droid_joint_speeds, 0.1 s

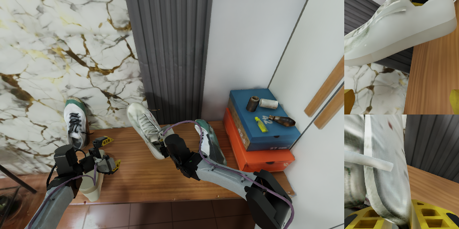R joints 43 103 74 4 22 1, 428 5 205, 87 30 -40, 38 -92 13, 17. L joints 9 77 48 3 57 79, 366 225 234, 61 -76 -24, -55 -18 -82, 94. Camera -56 4 872, 69 -5 -72, -8 -100 -2

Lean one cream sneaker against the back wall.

[0.09, 0.29, 0.04, 0.22, 0.49, 0.17, 1.00, 0.00, 0.02, 0.03, -0.03, 0.01, 0.02, 0.00]
